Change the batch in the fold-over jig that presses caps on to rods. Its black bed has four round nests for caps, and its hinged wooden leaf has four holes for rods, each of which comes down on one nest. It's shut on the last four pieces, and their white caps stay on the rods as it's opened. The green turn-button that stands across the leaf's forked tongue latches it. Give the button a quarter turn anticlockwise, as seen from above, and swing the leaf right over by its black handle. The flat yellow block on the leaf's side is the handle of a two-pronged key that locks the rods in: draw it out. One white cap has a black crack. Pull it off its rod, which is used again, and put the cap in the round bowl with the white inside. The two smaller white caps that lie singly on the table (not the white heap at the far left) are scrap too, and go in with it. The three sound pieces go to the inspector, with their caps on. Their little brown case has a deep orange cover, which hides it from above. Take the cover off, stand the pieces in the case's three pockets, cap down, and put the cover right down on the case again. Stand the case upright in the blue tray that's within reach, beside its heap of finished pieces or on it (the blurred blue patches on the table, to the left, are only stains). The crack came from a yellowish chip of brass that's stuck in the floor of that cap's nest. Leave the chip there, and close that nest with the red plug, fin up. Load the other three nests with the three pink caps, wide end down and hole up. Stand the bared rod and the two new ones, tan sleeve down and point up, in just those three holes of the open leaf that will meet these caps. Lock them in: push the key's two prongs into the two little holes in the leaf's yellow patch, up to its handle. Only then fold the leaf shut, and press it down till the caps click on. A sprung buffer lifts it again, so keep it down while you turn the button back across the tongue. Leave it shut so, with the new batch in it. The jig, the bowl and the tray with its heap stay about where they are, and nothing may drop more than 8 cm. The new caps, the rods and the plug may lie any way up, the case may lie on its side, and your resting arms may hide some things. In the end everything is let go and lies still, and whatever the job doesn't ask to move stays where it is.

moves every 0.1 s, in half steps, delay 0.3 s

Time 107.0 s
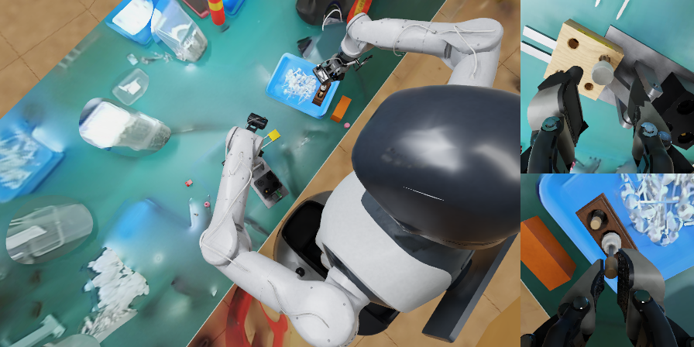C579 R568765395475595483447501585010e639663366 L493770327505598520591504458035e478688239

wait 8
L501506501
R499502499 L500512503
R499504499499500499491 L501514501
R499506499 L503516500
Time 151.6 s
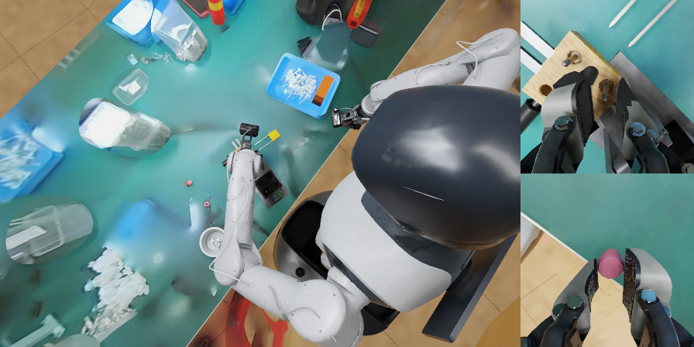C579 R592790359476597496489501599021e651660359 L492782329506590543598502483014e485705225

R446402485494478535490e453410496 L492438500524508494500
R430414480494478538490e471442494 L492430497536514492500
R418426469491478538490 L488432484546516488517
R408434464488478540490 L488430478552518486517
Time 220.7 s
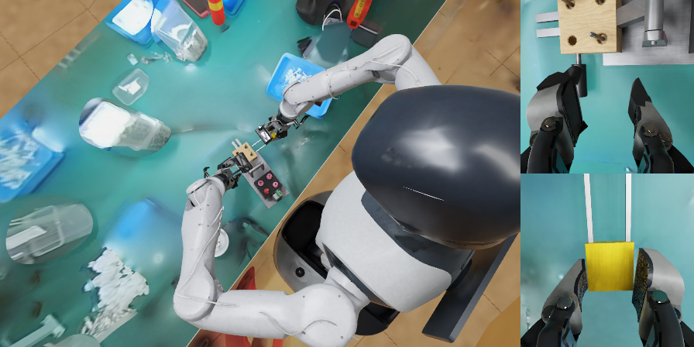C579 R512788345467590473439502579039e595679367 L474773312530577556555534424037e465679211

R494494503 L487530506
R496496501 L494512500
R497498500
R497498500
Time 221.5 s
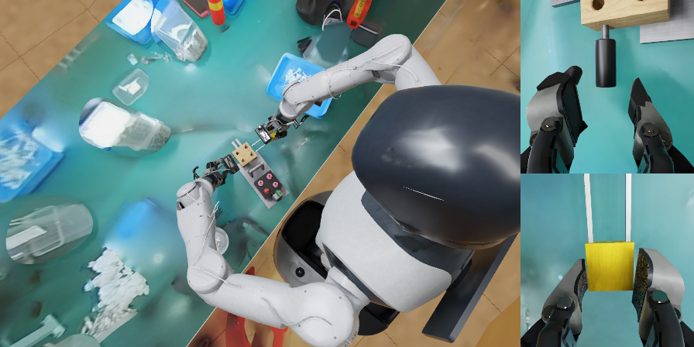C579 R512788345466590473439501579039e595679367 L464784317529571564553544427037e470687221

L503502503
L503506506
L506516513
L509524519
L513526520
L512528522
L509522516
L507516510
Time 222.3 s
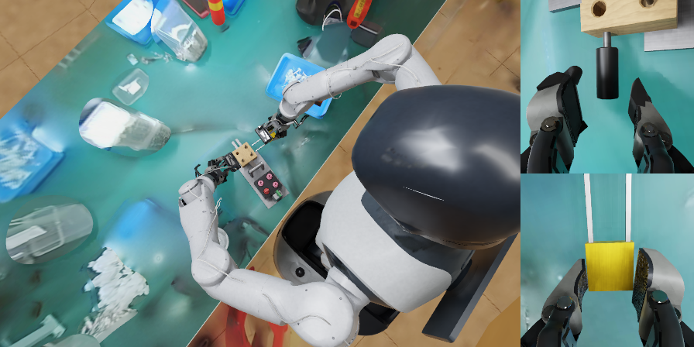C579 R511788345466590473439501579039e595679367 L465787320529571564553544427037e473689225

L501508504500498500473
L501504501500498500473
L500502500500500500483
L500500500500500500489
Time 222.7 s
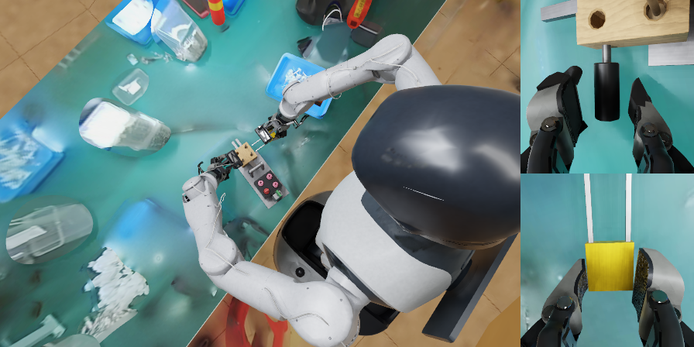C579 R511788345466590473439501579039e595679367 L466791323529571564553544427032e476692230

L500500500500500500489
L500500500500500500489
hold
hold
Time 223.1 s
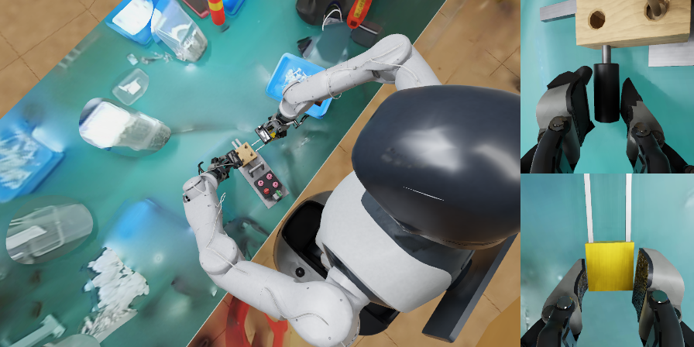C579 R511788345466590473439501579039e595679367 L466791324529571564553544427022e476692230

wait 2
R497500500
R494500497
R489498494
R488500492
R485500492
R489500494
R489502491
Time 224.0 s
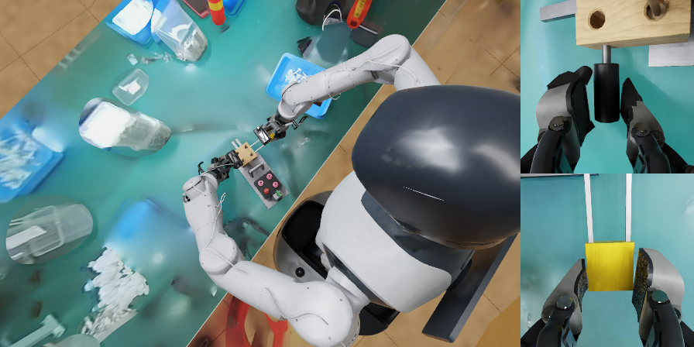C579 R510787344466590473439501579039e594679367 L466791324529571564553544427022e476692230

R486502488
R485502489
R485502489
R485502489
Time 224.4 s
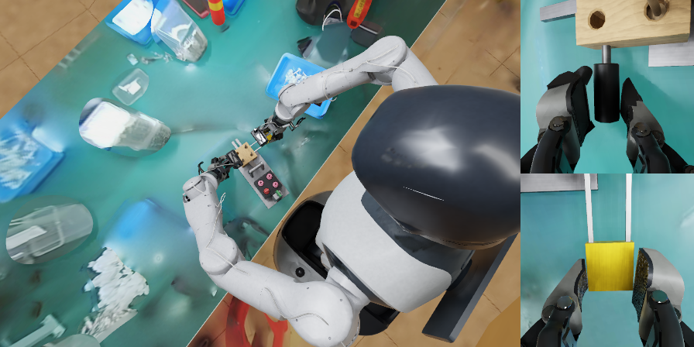C579 R507787342466590473439501579039e591680366 L466791324529571564553544427022e476692230

R488502489
R488502489
R486502491
R485502489
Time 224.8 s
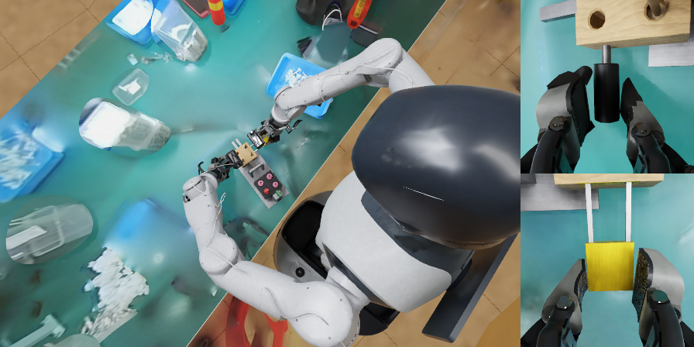C579 R504787340466590473439501579039e589681365 L466791324529571564553544427022e476692230

R485502489
R484502488e493512493
R484502488e495514494
R486502488
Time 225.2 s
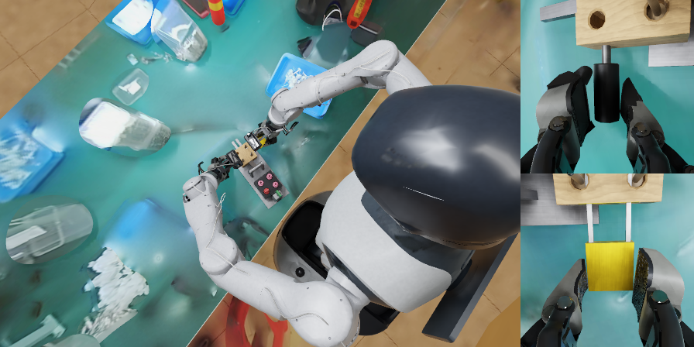C579 R501787338466590473439501579039e586682364 L466791324529571564553544427022e476692230

R489502491
R489500491
R488500492
R488500492
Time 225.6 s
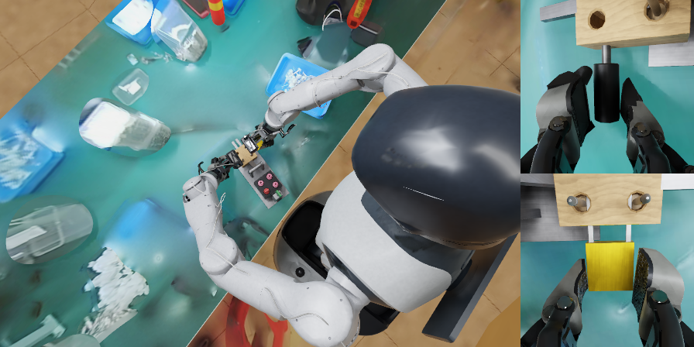C579 R498787336466590473439501579039e584683363 L466791324529571564553544427022e476692230

R490500492
R492500494
R494500497
R496500498
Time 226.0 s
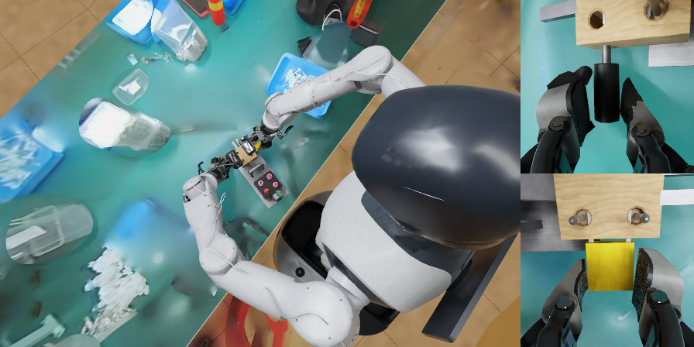C579 R496787334466590473439501579039e583684362 L466791324529571564553544427022e476692230

R497500497
R497500497
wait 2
R499500499499500501516
R500500500500500500516
R506496503500500500511
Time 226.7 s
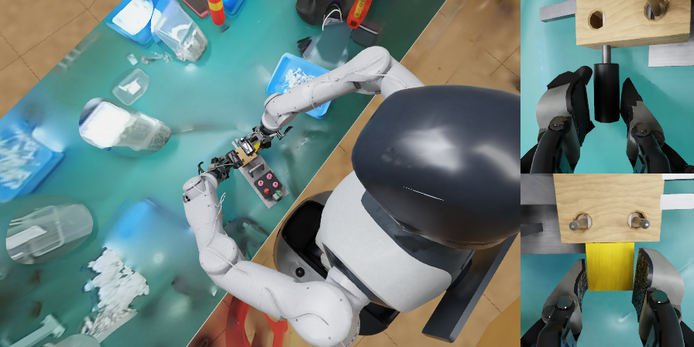C579 R496787334467590473439501579039e582684361 L466791324529571564553544427022e476692230

R511494506
R517476509501492499500
R521462511501486499500
R524448505500474500500 L499496501
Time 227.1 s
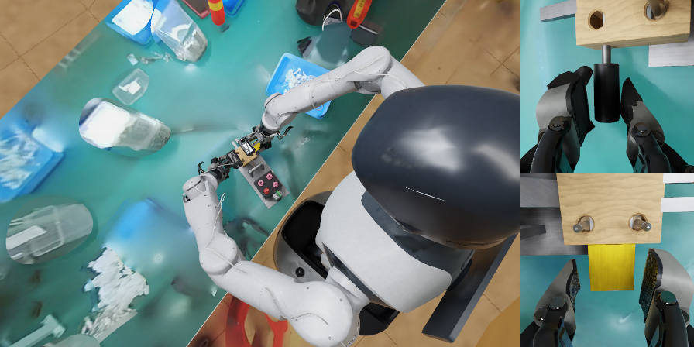C579 R496786333466590472439501579053e583683362 L466791324529571564553544427022e476692230

R530442497501466499500 L498490504
R529444490503464500500 L497480506
R528448486501462501500 L495472507504500502490
R532456482500462500469e517482509 L497458511507500502490
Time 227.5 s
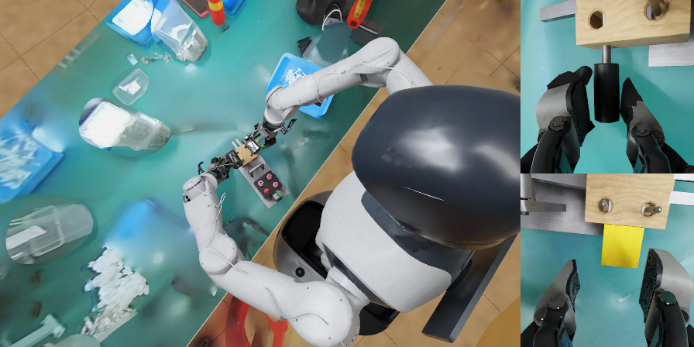C579 R501778333471590467428502569053e586678365 L466791324529571564553544427022e476692229

R534460480501464499469e515484508 L497450511507500502490
R537464475500466500480 L499444511508500503490
R537466472501466501500 L502444509510500505490
R538468471501464501500 L506444503511502503490
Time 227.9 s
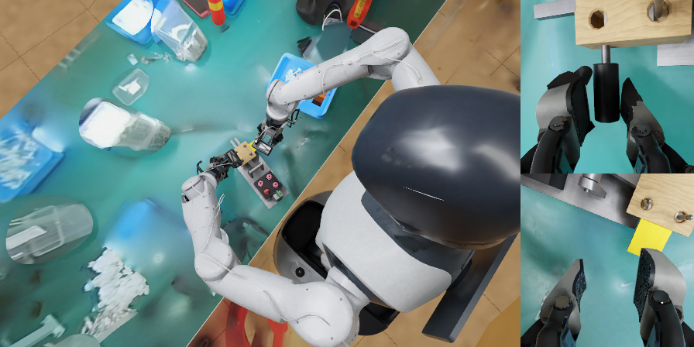C579 R508768329482590461411502546034e588672367 L465786324527571565552546428022e473690226

R540468469500462500500 L508446500511502503490
R541472471500464500500e498466504 L510450496508502503490
R540474469500466500500e494462503 L513452494508502503490
R547478471501464499500 L516452491510500505490
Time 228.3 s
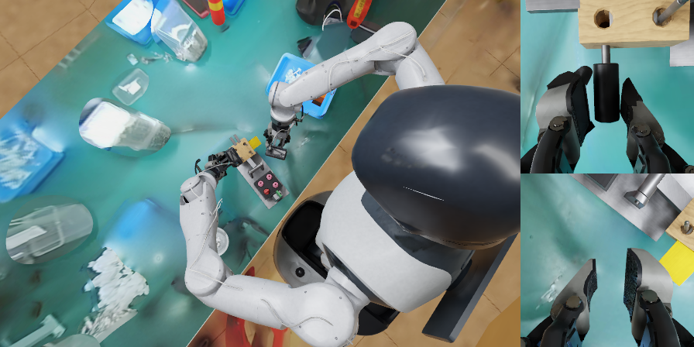C579 R516761323493591458402501521023e590669369 L465776324524568569551552431022e469685219

R546478467501462499500 L518454487508500503490
R546480467501462499500e475436493 L522456483508502503490
R545480470503462500500 L524456479510502505490e497492446
R545484470503464500500 L525460474510502505490e500494446
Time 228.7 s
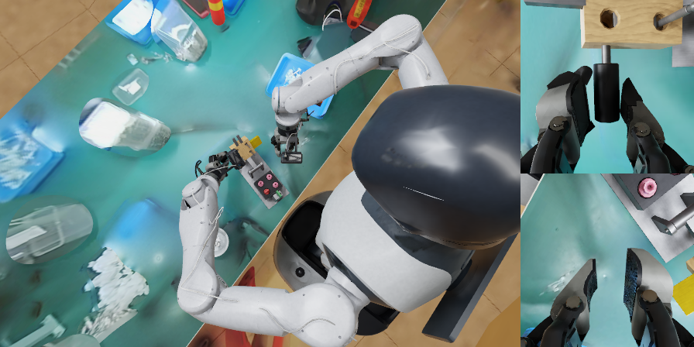C579 R525755317503590457400501495023e589662369 L466768322522565573549558434022e466681211

R548486467501464499500e478454488 L527464473510502505490
R550490466501462499500e474458486 L530470470508502503490
R550494468503460500500 L530472467507502505490
R546500467501464499500 L537476458511500506490
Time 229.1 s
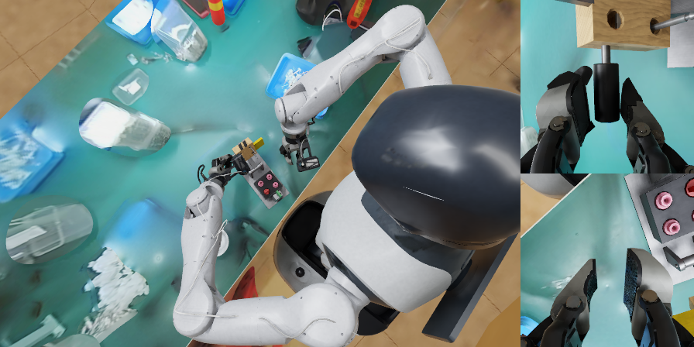C579 R535751310514591460405501468023e586653367 L470760318519561577546564438022e465678201

R541502468500468497500e470476482 L545478448512500508490
R527502479500478500500e470466479 L550488442511502506490
R516504497503488500500 L550496439511502506490
R507502502 L550510439511502506490
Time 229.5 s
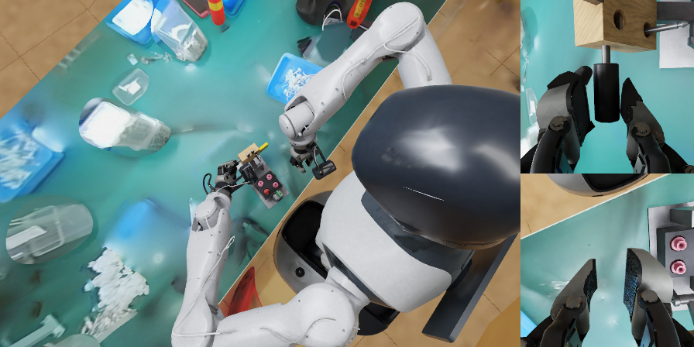C579 R544750304524591466417501444023e581647365 L475754310516556581542571443022e466676190

Re481470482 L550520439511500506490
Re476462476 L545532443508500506490
R502502509 L541538450507500505490
R503502506 L530536462503502503490e517518480
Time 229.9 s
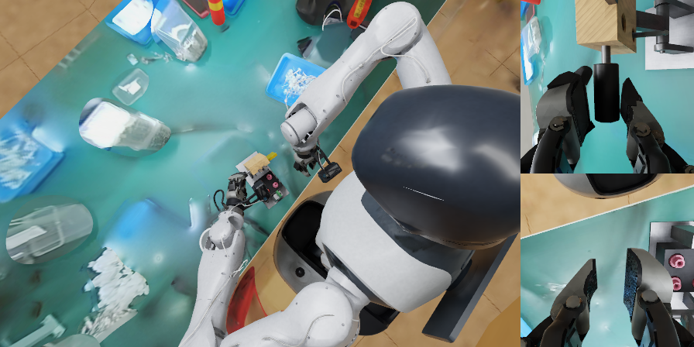C579 R546751302526591467421500438023e578643362 L484753299513548587536579450022e469674179

R503502503e483472478 L529538466499502501490e513518485
R500500500 L500500500500500500490
R500500500500500500500 L500500500500500500490
R500500497 L489488512
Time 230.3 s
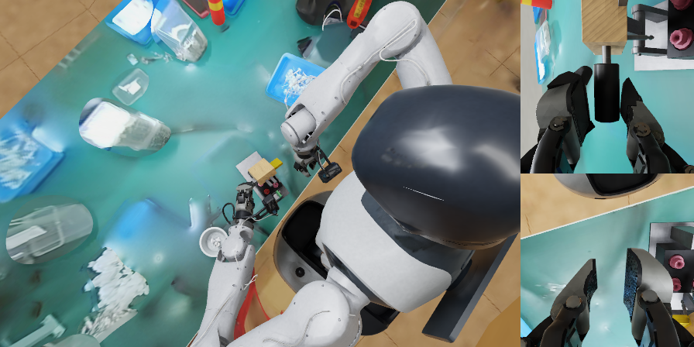C579 R546751302526591467421500438023e575638359 L489756293510542590532584457022e472676175

R501502499 L491488511
L492490510
Re507512510 L494490508
Re508512509 L494490508
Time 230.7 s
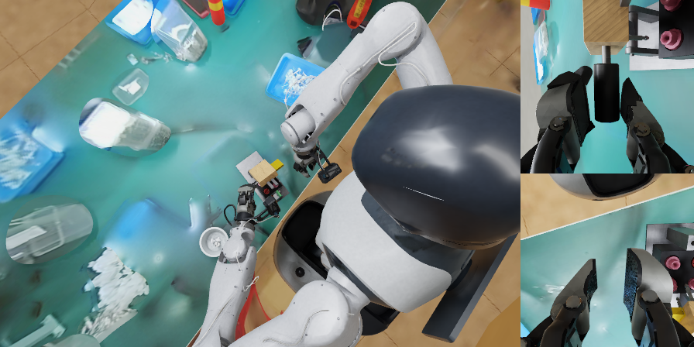C579 R546750301526591467421500438023e573635357 L490757292511543590532584456022e473676174

L494492508
L494492508
L494490508
L494490508
